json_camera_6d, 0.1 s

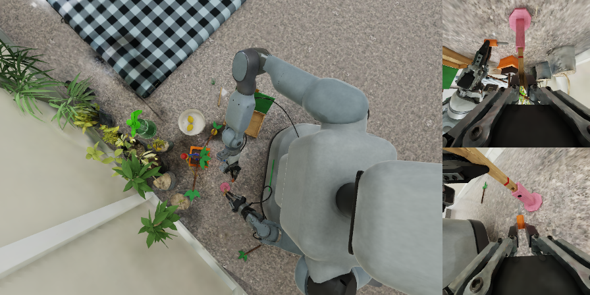R 72 175 1162, 7 75 65, -61 -49 62, 15. L 26 236 1082, -59 -44 67, -62 78 -3, 10. Camera 1251, -1 -6 -100
{"right": {"position": [0.072, 0.175, 1.162], "rotation": [-0.788, 0.445, -0.426, -0.612, -0.486, 0.625], "gripper": 0.015}, "left": {"position": [0.026, 0.236, 1.082], "rotation": [0.513, 0.439, 0.737, -0.623, 0.781, -0.032], "gripper": 0.010}}

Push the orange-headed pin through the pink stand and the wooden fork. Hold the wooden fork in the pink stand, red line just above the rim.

{"right": {"position": [0.072, 0.175, 1.162], "rotation": [-0.789, 0.443, -0.426, -0.611, -0.487, 0.624], "gripper": 0.000}, "left": {"position": [0.025, 0.235, 1.085], "rotation": [0.514, 0.434, 0.740, -0.620, 0.784, -0.029], "gripper": 0.000}}
